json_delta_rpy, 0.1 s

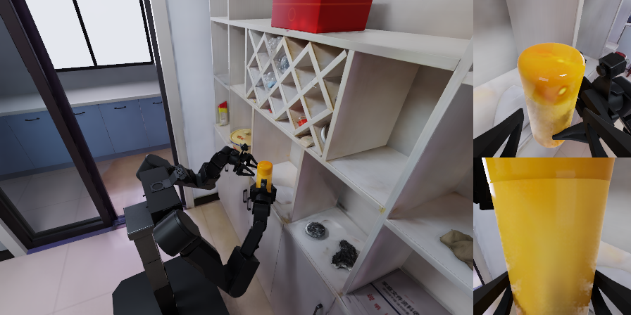R 573 -62 -302, 60 80 -1, 80 -60 0, 74. L 546 -21 -230, 56 -79 -27, -81 -59 3, 65. Base. Camera 63 -751 440, 38 73 -56, 89 -46 0

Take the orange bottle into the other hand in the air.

{"right": {"position": {"x": -3.7, "y": -1.9, "z": 2.0}, "rotation": {"roll": 0.7, "pitch": 0.6, "yaw": 1.3}, "grip": 0.54}, "left": {"position": {"x": 2.4, "y": 28.6, "z": 4.5}, "rotation": {"roll": 0.7, "pitch": -0.7, "yaw": 0.5}, "grip": 0.60}}
